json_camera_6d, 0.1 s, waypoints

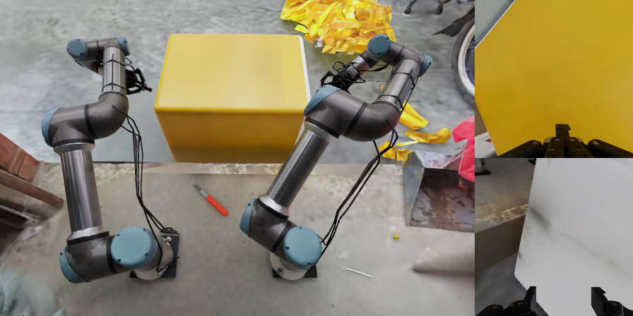R 374 -262 1229, -69 61 40, -62 -78 10, 66. L -394 -305 1245, 90 43 13, 44 -89 -10, 1. Camera 1261, 1 -47 -88
{"right": {"position": [0.374, -0.262, 1.229], "rotation": [-0.370, 0.182, -0.911, -0.624, -0.775, 0.099], "gripper": 0.066}, "left": {"position": [-0.394, -0.305, 1.245], "rotation": [-0.069, -0.146, 0.987, 0.441, -0.892, -0.101], "gripper": 0.001}}

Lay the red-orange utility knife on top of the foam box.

{"right": {"position": [0.377, -0.241, 1.217], "rotation": [-0.371, 0.187, -0.909, -0.625, -0.774, 0.096], "gripper": 0.070}, "left": {"position": [-0.394, -0.305, 1.245], "rotation": [-0.070, -0.146, 0.987, 0.439, -0.893, -0.101], "gripper": 0.000}}
